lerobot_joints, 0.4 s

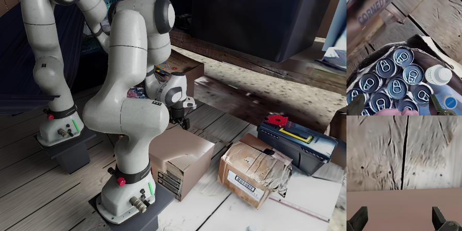R joints 37 29 -11 -140 24 168 1, 439 -103 163, 3 0 -100, 5 -100 0, 88. L joints -27 6 26 -143 -21 157 62, 521 272 325, 18 -10 -98, -71 -70 -6, 88. Camera -296 -744 921, 61 56 -56, 68 -74 0
{"right_j1.pos": 36.7, "right_j2.pos": 29.1, "right_j3.pos": -10.6, "right_j4.pos": -139.9, "right_j5.pos": 24.0, "right_j6.pos": 168.5, "right_j7.pos": 1.0, "right_grip.pos": 100, "left_j1.pos": -26.8, "left_j2.pos": 6.4, "left_j3.pos": 25.7, "left_j4.pos": -142.7, "left_j5.pos": -20.6, "left_j6.pos": 157.1, "left_j7.pos": 62.4, "left_grip.pos": 100}

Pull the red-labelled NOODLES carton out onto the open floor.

{"right_j1.pos": 37.2, "right_j2.pos": 25.7, "right_j3.pos": -9.4, "right_j4.pos": -146.1, "right_j5.pos": 26.0, "right_j6.pos": 168.3, "right_j7.pos": 1.7, "right_grip.pos": 100, "left_j1.pos": -26.8, "left_j2.pos": 6.4, "left_j3.pos": 25.7, "left_j4.pos": -142.7, "left_j5.pos": -20.6, "left_j6.pos": 157.1, "left_j7.pos": 62.4, "left_grip.pos": 100}
